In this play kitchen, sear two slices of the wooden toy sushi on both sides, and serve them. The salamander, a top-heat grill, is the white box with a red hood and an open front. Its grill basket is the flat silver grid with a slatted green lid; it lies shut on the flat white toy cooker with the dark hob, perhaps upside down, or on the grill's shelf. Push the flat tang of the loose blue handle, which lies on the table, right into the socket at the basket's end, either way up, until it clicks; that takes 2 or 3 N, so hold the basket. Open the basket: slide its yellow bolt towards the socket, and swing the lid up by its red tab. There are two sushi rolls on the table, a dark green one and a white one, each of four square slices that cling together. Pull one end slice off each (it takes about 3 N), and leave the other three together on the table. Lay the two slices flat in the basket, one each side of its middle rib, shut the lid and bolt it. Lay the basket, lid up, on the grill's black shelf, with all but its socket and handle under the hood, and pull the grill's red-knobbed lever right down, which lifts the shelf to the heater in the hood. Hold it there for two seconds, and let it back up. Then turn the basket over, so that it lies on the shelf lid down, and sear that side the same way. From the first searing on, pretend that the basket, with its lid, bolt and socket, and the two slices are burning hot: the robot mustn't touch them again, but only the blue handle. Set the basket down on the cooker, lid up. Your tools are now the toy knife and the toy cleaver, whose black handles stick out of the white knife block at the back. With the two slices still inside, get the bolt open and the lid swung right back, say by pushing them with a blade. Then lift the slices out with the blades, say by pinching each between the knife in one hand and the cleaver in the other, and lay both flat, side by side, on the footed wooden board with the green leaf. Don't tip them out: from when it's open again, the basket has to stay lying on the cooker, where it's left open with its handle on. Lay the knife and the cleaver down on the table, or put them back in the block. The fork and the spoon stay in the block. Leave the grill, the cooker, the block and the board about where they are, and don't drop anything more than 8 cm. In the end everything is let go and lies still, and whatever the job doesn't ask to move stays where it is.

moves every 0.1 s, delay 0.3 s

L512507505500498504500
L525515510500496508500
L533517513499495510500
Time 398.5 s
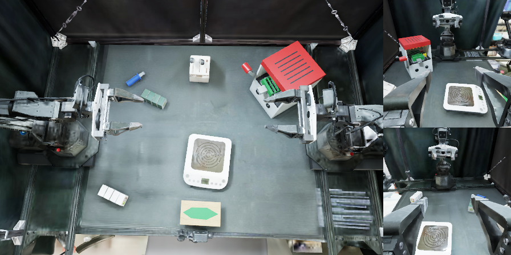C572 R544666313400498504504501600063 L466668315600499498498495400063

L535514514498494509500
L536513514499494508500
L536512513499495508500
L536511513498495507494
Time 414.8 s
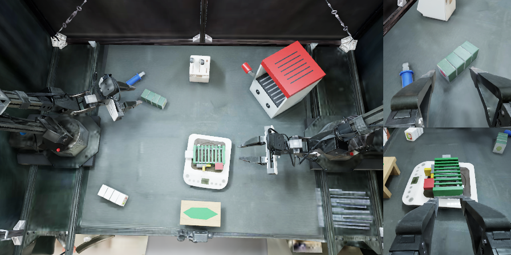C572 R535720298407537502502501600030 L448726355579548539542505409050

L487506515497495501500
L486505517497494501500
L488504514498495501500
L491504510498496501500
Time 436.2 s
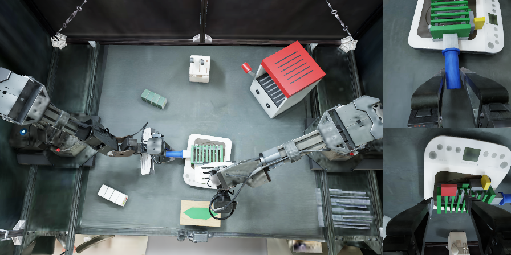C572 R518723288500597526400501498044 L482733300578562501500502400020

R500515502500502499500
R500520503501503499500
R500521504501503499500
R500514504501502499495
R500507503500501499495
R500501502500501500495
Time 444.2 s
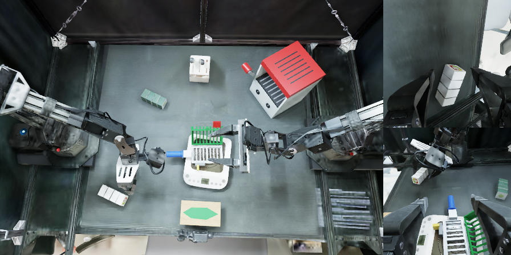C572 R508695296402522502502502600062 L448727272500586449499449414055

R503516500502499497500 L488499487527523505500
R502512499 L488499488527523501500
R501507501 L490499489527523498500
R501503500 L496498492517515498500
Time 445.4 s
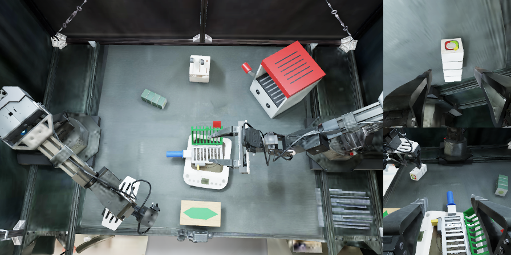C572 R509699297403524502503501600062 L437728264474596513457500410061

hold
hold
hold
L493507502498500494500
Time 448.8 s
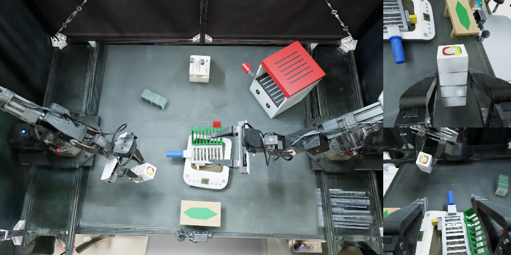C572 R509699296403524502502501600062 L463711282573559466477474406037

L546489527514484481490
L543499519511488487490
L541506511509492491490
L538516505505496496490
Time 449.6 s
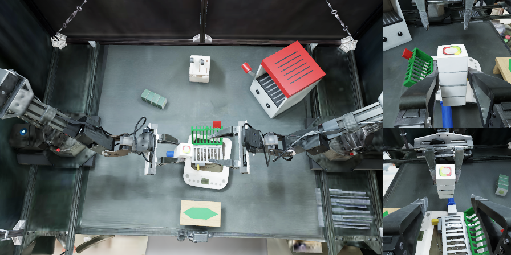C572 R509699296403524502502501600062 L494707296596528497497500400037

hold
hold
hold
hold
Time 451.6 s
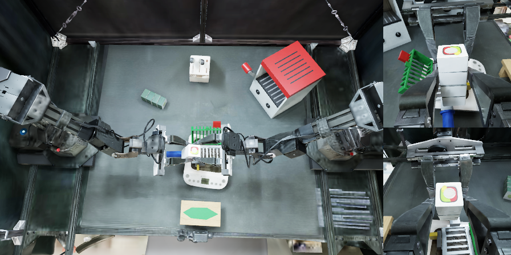C572 R497706296403525502502500600037 L498710296596527498497502400037

R497487501 L500499502
R499481501
R501474501
R503470501
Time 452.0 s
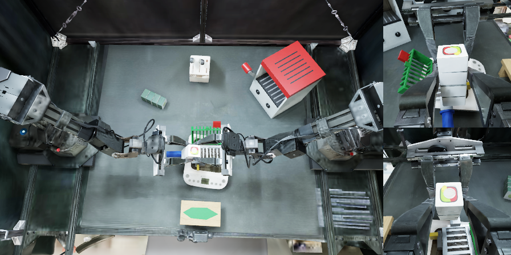C572 R497706296403525502502500600037 L498710296596528498497502400037

R502474501499501503490 L499502501
R501482500
R501502502496495491490 L486492501
R502517501492489480490 L472482501
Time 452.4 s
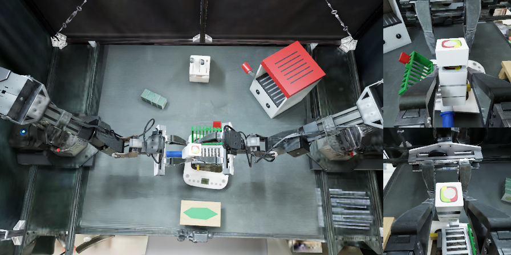C572 R498701296403525502502500600037 L499709296596527498497502400037

R503525508495493471490 L464474500
R505530511503496467490 L462472498
R508539507506498463490 L460483488492507504490
R512548506506500460490 L457496476484515510490
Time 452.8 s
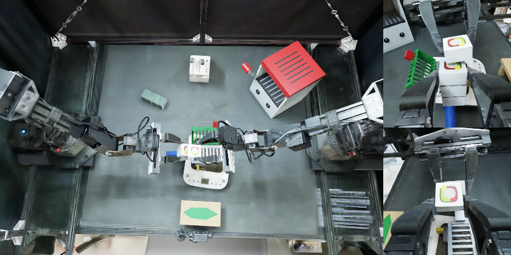C572 R498703296408538493496508600037 L493707297596528499498502400037

R507535508512503466490 L451519471485517520490
R505530510518505470490 L449527472489517525490
R503517505515503482490 L448531470493516528490
R501505500508500492490 L448533471496516530490
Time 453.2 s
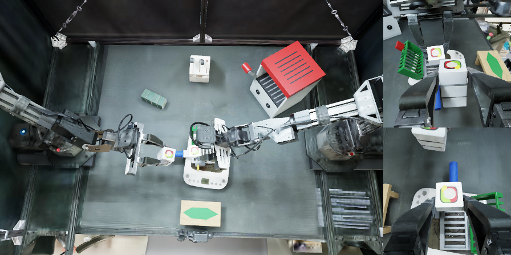C572 R500716298432573495497504600037 L479702292592535484488489401037

R500498500503499498490 L450533472499515531490
R499497500 L453531472500514532490
R499497500 L459527473504513531490
R499497501 L462526475506512531490
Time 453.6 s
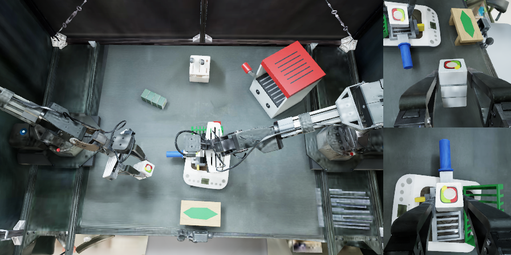C572 R501723300449586507500492600037 L461713282571561465477473407037

R500497500 L465525478512513529490
R500498500 L468524481517513527490
R500498499 L471522482522514522490
R500498499 L472522484525515518490
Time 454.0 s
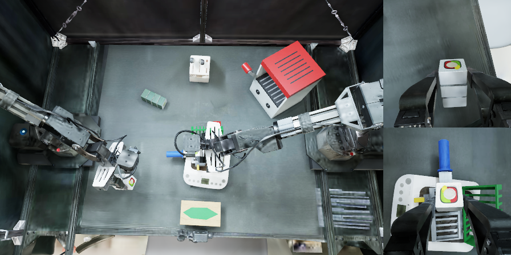C572 R501722300450586508500491600037 L445723274538584460476468409037

L474521485527517513490
L476520487528517511490
L486512491518512506490
L494505495508506502490
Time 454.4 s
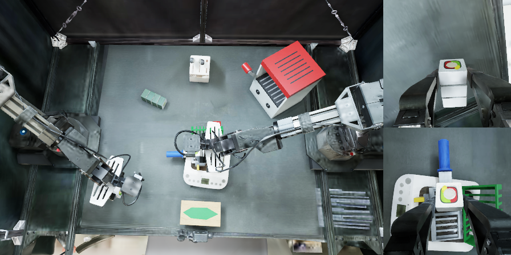C572 R501722300450586508500491600037 L435731269508598481468485406037

hold
hold
hold
hold
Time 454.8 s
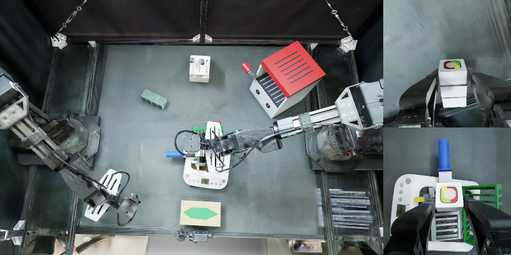C572 R501722300450586508500491600037 L430735266500600500457500410037

hold
hold
hold
hold
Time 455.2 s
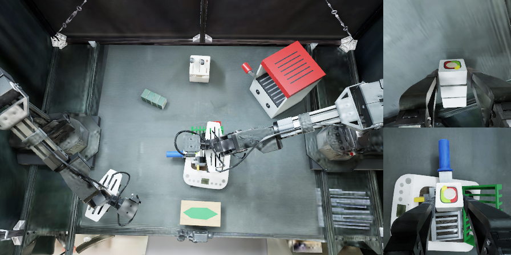C572 R501722300450586508500491600037 L430735266500600501457501410037

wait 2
R501504500 L500509500
R503509501500499501490 L500519500
R506515501501498501490 L499522502
R508519501 L498521504
R508515501 L497514505
R508514502 L497507504
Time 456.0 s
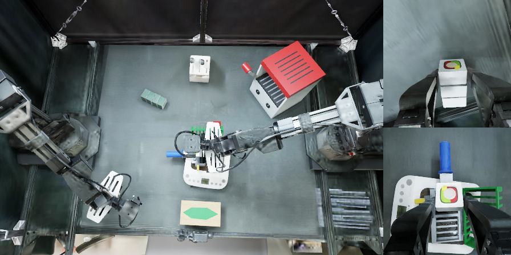C572 R501723300448585508499490600037 L431738265501600500457500410037

R507515502 L497505504501500501520
R506516502 L497505505501500501520
R506519501 L497505505501500501517
R506521501 L497504505
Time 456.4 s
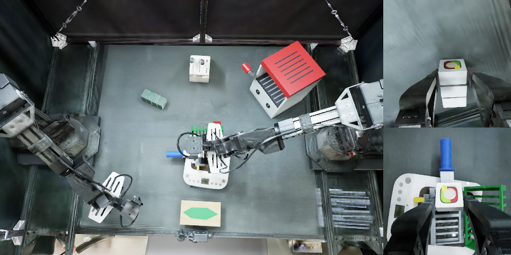C572 R501724300446584508498490599037 L431741265501600500457500410038

R506519502500500497514 L498503504
R508517502501500497510 L499501502
R507515502500501497508
R508515502500501496500
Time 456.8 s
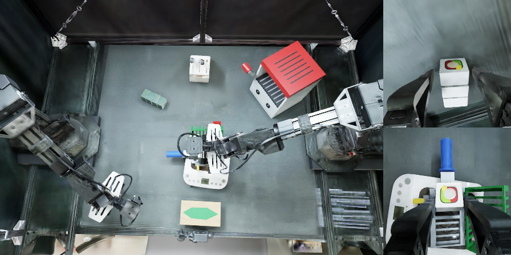C572 R501726300446584507498490599037 L430742265500600500457500410056

R507514502500501496500
R507514502501500496500
R506511502501500497500 L500485500
R504507502 L500470501
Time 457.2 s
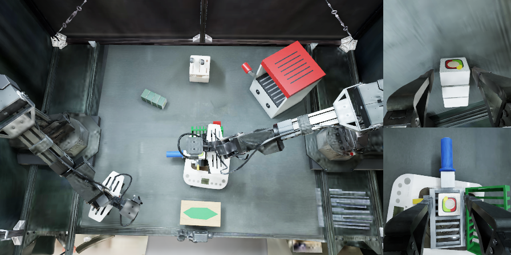C572 R501727300445584507498490599046 L430742266500600501457500410056

R503488500 L502458498
R503473500 L504454496
R502458500 L514469518501499500500
R499448498 L524483540504499501500
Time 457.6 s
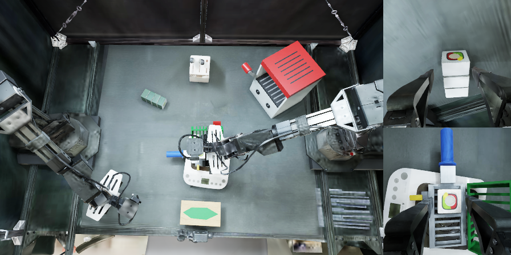C572 R503730300448585508498489599046 L429737267499600502457501410056

R498453496490498513500 L532492554505497502500
R500462494482497522500 L532496559506496503500
R503467497483499531508 L530498561506495504500
R504468502487503535508 L529498560505495505500
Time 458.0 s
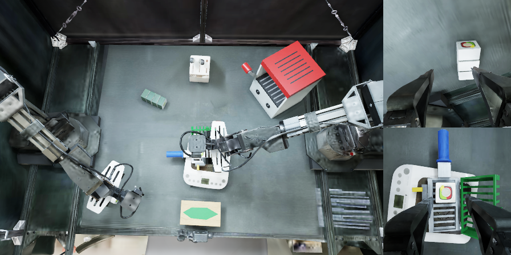C572 R505720300449586507497490599046 L434728275497600505456503410056

R507469499491503537510 L530498559504495506500
R508468497493503538506 L532498559503496506500
R508469498501507535507 L532497559502496506500
R509470497507510532505 L532497560501497506500
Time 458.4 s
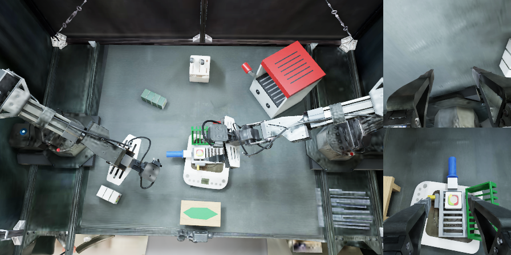C572 R507710298423563492495505600054 L443728297490599511460506409056

R507481498505509519500 L532497561501499505505
R503491501501506508500 L532497561500500505505
R501500504500503502500 L532498560500502504500
R501502503 L532497561500503503500
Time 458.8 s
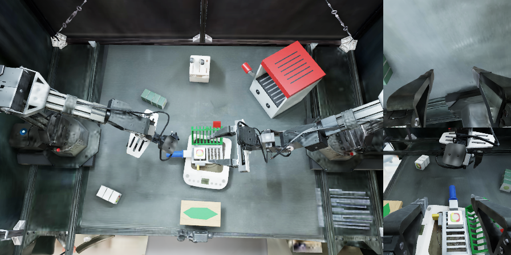C572 R509700296404528498499501600062 L453728317480597512462504408057

R500503501 L532497561499504502500
R500503501 L533496561499505502500
R500503501 L523496541500503500500
L513494519
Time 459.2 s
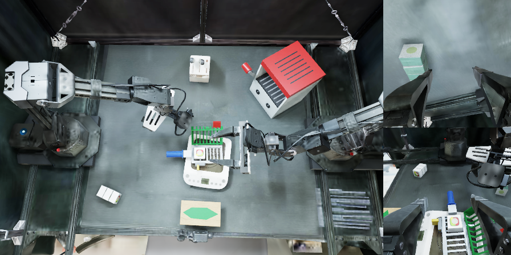C572 R510699296403523502502501600062 L463729338475596512458500409060

L507495504
L506495501
L505495500
L505494500
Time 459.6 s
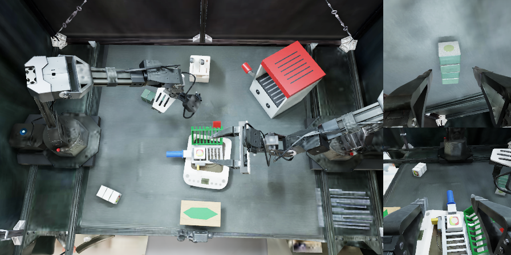C572 R510699297403523502503501600062 L469729351473596511455498411060

L504495500
L503496500
L502497499
L502497499
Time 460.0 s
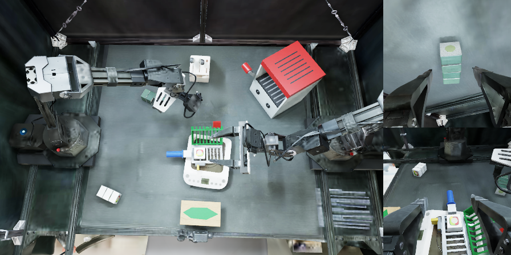C572 R510699296403523502502501600062 L470729351473596511455498411060

hold
hold
L500498501
hold
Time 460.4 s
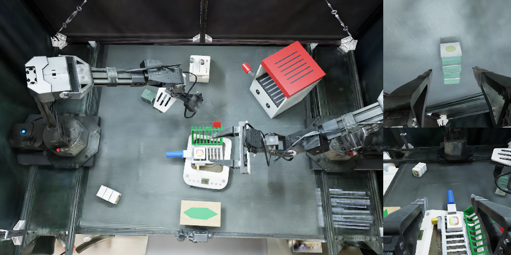C572 R510700296403523502502500600062 L470729351474596512455499411060

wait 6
L493506503497500494500
L486512506494501488500
L479518510492499485500
L477520510491498484500
